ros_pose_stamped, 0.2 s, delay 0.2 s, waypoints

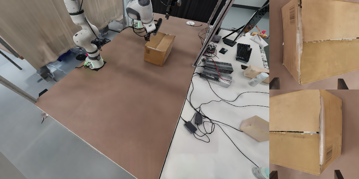R 504 -256 336, 0 50 -86, 0 -86 -50, 80. L 504 179 336, 1 -51 -86, 1 -86 51, 80. Camera 846 -1152 849, -29 50 -82, 87 49 -1
right_pose: {position: {x: 0.5041, y: -0.2559, z: 0.3363}, orientation: {x: -0.965, y: -0.002, z: 0.000, w: 0.261}}
right_gripper: {position: 0.0796}
left_pose: {position: {x: 0.5041, y: 0.1786, z: 0.3363}, orientation: {x: 0.965, y: 0.007, z: 0.001, w: 0.263}}
left_gripper: {position: 0.0800}

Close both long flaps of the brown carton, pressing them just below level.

finished: true
